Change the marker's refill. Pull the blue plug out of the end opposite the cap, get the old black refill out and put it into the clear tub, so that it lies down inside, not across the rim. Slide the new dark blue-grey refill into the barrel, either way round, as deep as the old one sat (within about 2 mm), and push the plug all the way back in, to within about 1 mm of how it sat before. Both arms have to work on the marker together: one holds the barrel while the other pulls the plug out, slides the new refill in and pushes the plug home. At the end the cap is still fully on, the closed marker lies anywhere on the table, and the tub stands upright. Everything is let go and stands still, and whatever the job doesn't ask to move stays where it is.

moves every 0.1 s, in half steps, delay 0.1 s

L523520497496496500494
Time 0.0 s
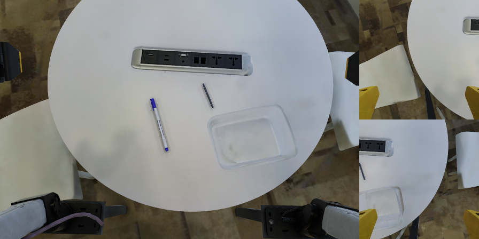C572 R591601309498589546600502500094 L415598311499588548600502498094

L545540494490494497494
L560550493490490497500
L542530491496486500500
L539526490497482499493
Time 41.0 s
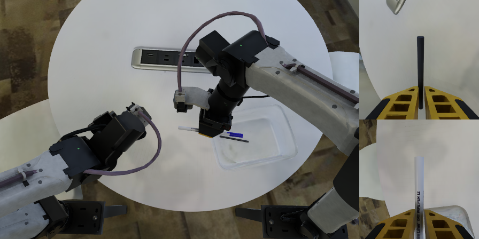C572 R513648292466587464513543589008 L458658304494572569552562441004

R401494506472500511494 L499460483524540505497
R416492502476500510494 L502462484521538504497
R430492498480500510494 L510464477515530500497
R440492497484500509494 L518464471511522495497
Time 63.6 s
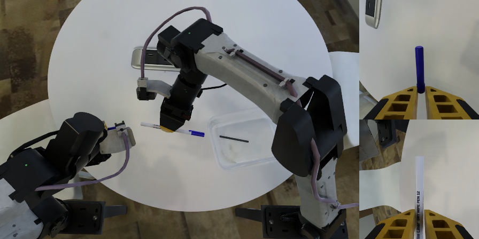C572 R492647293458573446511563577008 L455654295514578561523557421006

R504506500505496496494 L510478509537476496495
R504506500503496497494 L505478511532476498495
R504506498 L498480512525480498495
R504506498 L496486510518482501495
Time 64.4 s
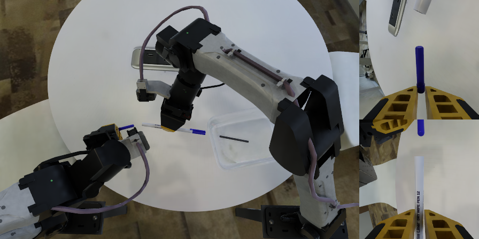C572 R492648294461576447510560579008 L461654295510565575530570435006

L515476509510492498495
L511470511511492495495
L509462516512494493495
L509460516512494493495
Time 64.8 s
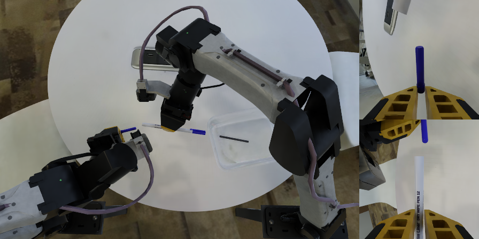C572 R492648294461576447510560579008 L462656294508566575529570435006

L509460516512494493495
L509460516512494493495
L509460516512496493495
L507468512511496495495
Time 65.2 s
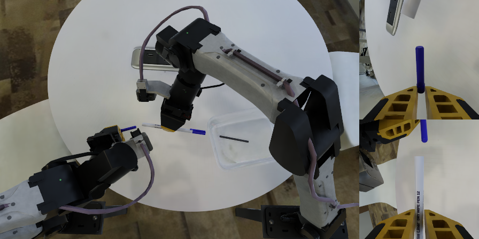C572 R492648294461576447510560579008 L462654295508565576530571436006

L503478507507498497495
L502488504
L501494502
hold
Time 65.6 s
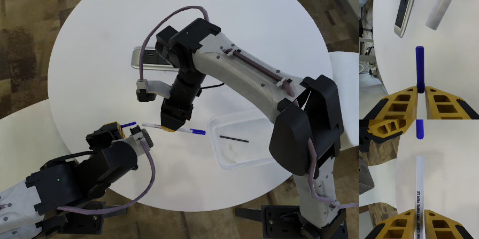C572 R492648294461576447510560579008 L463651296508562578532573439006

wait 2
L506500500
L512500497
L516500496
L514504497
L506506498
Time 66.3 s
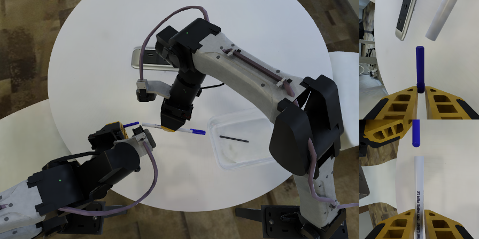C572 R492648294461576447510560579008 L465650296510561579532573440006

L502508499
L499508498
L499508498
L497506499
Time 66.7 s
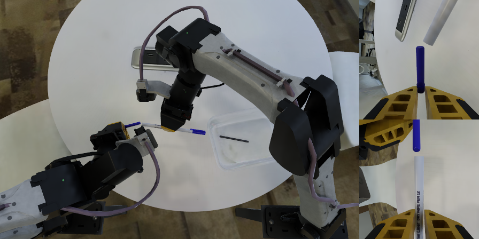C572 R492648294461576447510560579008 L466650296509561579532573440006

L498506501
L498506501
L498504501
L498502501
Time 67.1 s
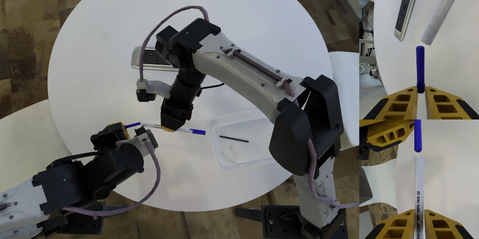C572 R492648294461576447510560579008 L466651296509561579532573440006

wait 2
L502502499
L504502498
L506500500
L508498499
L510498498
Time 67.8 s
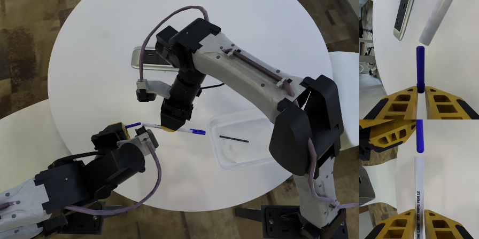C572 R492648294461576447510560579008 L466651296508562578532573439006

L509500496
L507498497
L504498498
L504500498
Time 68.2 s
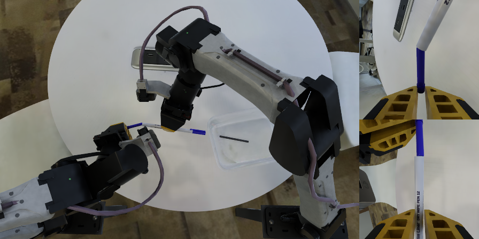C572 R492648294462576447510560579008 L467651296508562578532573439006

L503502497
L502502495
L502504495
L500506496
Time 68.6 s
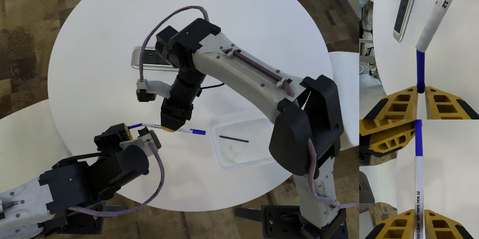C572 R493648294462576447510560579008 L467651295508561578533573440006

L500508496
L498500501500510515495
L496494506501520528495
L497488510503530540495
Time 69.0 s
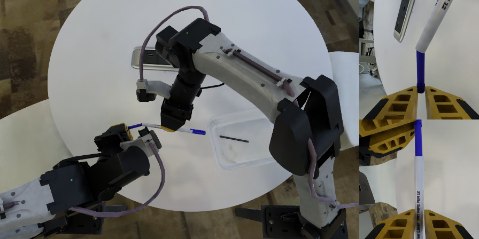C572 R493648294462576447510560579008 L467651295508561579531574440006

L498484512502536547495
L503482512502538547495
L507480512501538545495
L508486510500528532495
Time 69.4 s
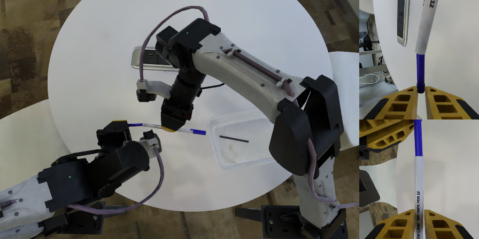C572 R493648294462576447510560579008 L467649297507561579506579439006

L507492506499518518495
L503498503499510509495
L503500501498506505495
L501500502497504503495
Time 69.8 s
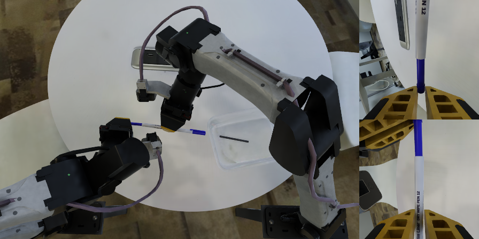C572 R492648294461575447510561579008 L468647298508561579493579439006

hold
hold
hold
hold
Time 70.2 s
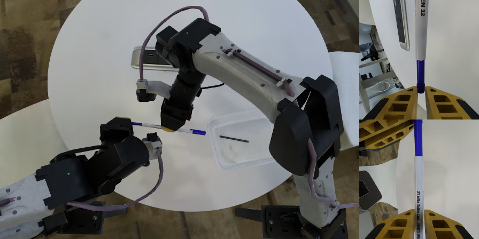C572 R492648294462575447510561579008 L468647298508562578491579439006

hold
hold
R497498499 L506500500499506498495
R495498498501500502494 L513500499498514496495
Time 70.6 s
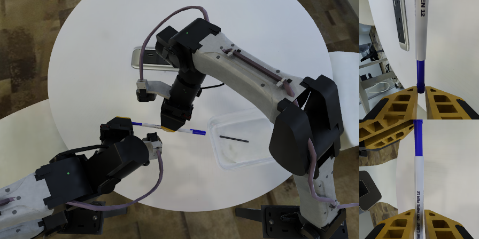C572 R493648294462576447510561579008 L469647298508562578491578438006

R490496497500500504494 L524500496498514494495
R489494494 L532500493498512494495
R490494496 L533500491500506494495
R491494495 L534500493
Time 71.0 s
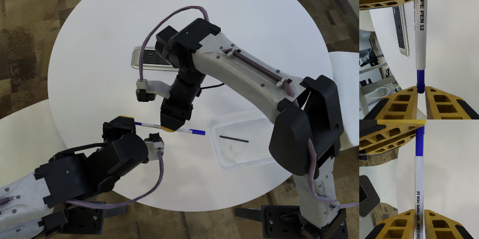C572 R492648294461575447510561579008 L471647298513563576489577438006

R491494495 L534498493
R490492496 L534498493
R484490493497500508494 L533496491499504492495
R481488491496498510494 L533494491498506490495
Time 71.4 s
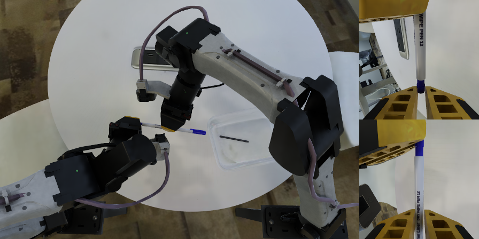C572 R493648294462576448511560579008 L474648298513563576488577438006

R478486489490498513494 L534494488502508488495
R474482489485498515494 L538494487507508486495
R474482489482498518494 L538494487511510485495
R471486486480498519494 L535498486511512485495
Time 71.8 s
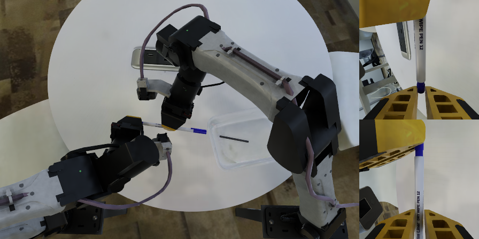C572 R493647294462575446511562578008 L475647299512561578489579440006

R467490483478498520494 L531502481512512487495
R470492484476498521494 L525502483512512487495
R472490485486498519494 L520500485504510490495
R475490487498496516494 L517498484495508493495
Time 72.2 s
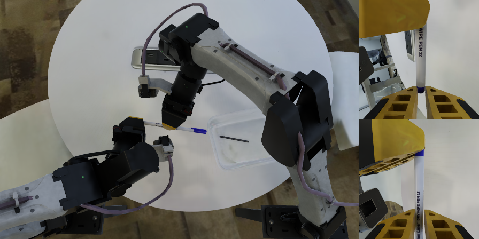C572 R493648294461570441511568573008 L476647299515555582490584446006

R479492487506498510494 L514496486490506496495
R487494488509498507494 L511496489488504496495
R495490489508500503494 L518494491490504491495
R507484491510502498494 L522490495489504489495
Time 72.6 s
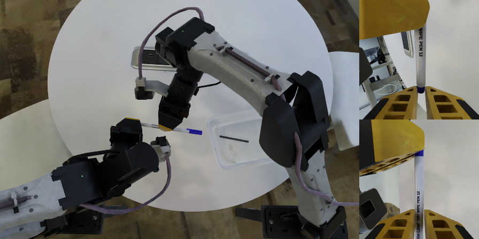C572 R490650294459570441507566574008 L474648298511558581487581444006

R510486494515502494494 L516490498488502492495
R510488494512502493494 L520492496490502491495
R510490494508500494494 L522494495494502490495
R510492492507500495494 L519496494495504489495
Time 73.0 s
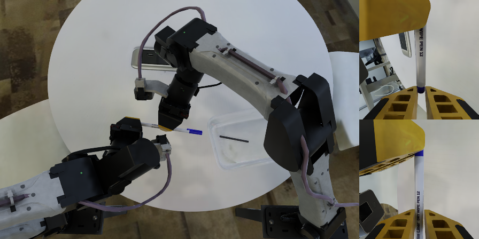C572 R491649294460573445508563577008 L474647298510561579486579440006

R508492492505500496494 L519496494496504491495
R508492492 L519496494496504491495
R508490492 L517494495496504491495
R506492493 L514494497499502492495
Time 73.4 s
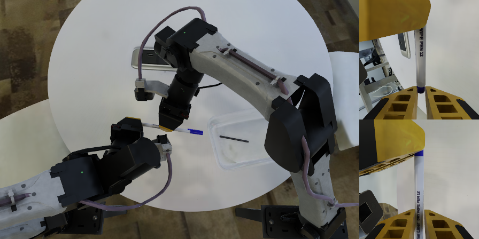C572 R491649294461574445509562578008 L474648298511562578487578439006

R502494495 L510496498500502494495
R498496496 L506498500
R498496496 L504498500
R497496497 L504498498
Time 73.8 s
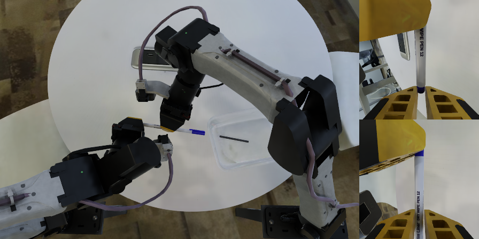C572 R492648294462576447510561579008 L475648298512563577488578439006

R497496497 L502498499
R497496497
R497498497
R497496497
R497498497
R497498497
R497498497
R504500498500500500494 L493500503501496502495
R509504501500500496494 L484500504504494505495
R512506502 L481500506505492507495
R514508503500500494494 L477502507505492507495
R512508504500500494494 L479502507505492507495
R512508504 L479502507505492507495
R510508504 L479502507505492507495
R510508504 L479502507505492507495
R510508504 L479502507505492507521
R510508504 L479502507506492508521
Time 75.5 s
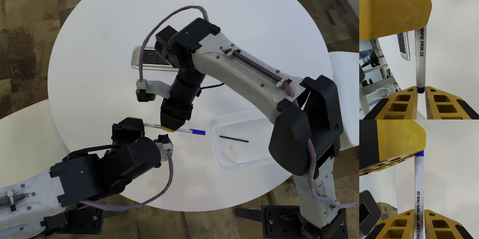C572 R492648294462576447510560579008 L476647298513562577489578439009

R510508504 L478504505504494509514
R512508508502502495494 L479508502500496511500
R510508509 L485510500499498509500
R509508507 L488510498499500507500
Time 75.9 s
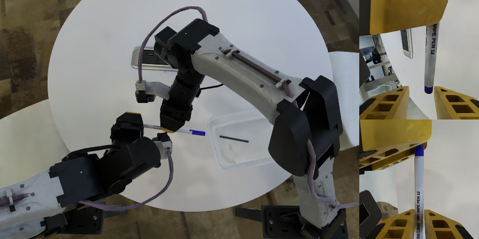C572 R492648293462576447510560579008 L475646299511560579491580440026

R509508505 L468508500499500507500
R507506506 L445508503498500505500
R507504506 L422504506498502505507
R502500506 L417504504496506506507
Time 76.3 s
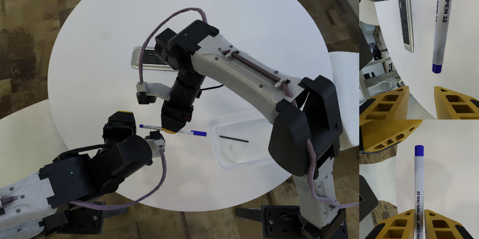C572 R493649293464577447511560579008 L468645300508559580493581442027

R502498504 L426508500492510508500
R495500504509504505494 L433506500492512508500
R487502505516506513494 L435504499490514508500
R486500502521506515494 L435502499490516508500
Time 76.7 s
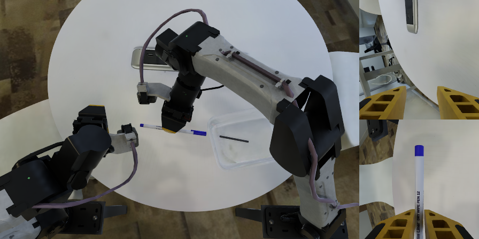C572 R493651294462578450510557581008 L453642302505558581496582442032

R486494497521506515494 L439500499492520506508
R488494496522506517494 L443500498492522506508
R486498493521506515494 L449502497490524506500
R485504491527508517494 L485508495491528504500
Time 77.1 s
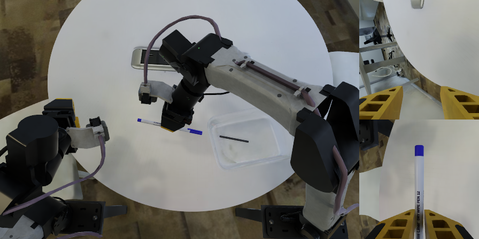C572 R491652296451579464508546589008 L436638303500558582498582442040

R485508491530508520494 L516506496494530500500
R491512489533510521494 L531504496496526500500
R494516492533510521494 L523504497497518499500
R501520491532510519494 L518502497497514499500
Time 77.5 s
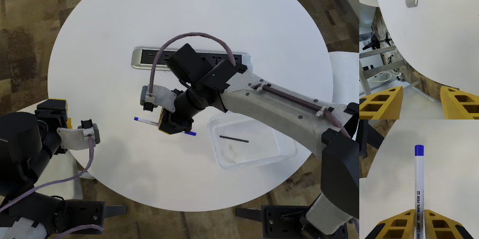C572 R488654297438576483507527596008 L434639303505560580492580441040

R503522492532510519494 L516502498497512497500
R506522493532510519494 L513502499497508497500
R508522492533510521494 L506500500
R503532492517508495494
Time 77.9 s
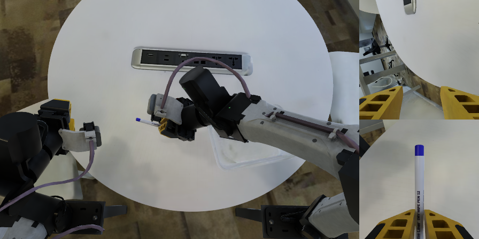C572 R488657298426567503509506599008 L436639302509561579490580440040

R499542492502504469494
R488542498499502455494
R473534518504500457494
R472538522506500456494 L499496503
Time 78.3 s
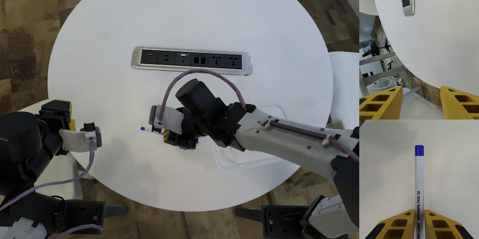C572 R491664294437578503512506599008 L437640302510561578490579440040

R475540519507498458494 L499496503
R479532517509498468494 L499494503
R479524517508498477494 L499494503
R480522515508498482494 L499494503
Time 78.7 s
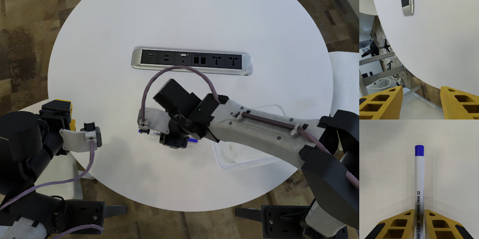C572 R489669295456590502513504599008 L437640302510562578490579439040

R479524513505498485494
R482526508503496486494
R481524506503496486494
R481518506503496490494
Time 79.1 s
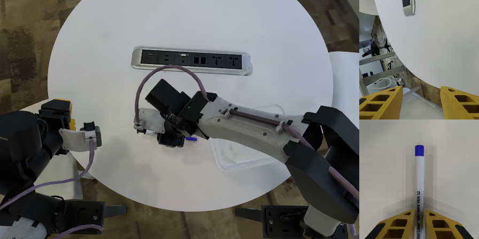C572 R489672296463593503513502599008 L437640302510561578490579440040

R481512506504496494494
R483512505
R484512502
R484514502
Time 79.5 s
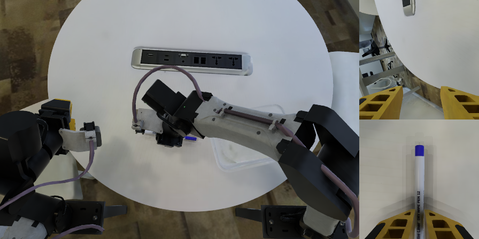C572 R489673297466594504513501599008 L437640303510561578490579440040

R484514502
R484512502
R484510502
R484510502
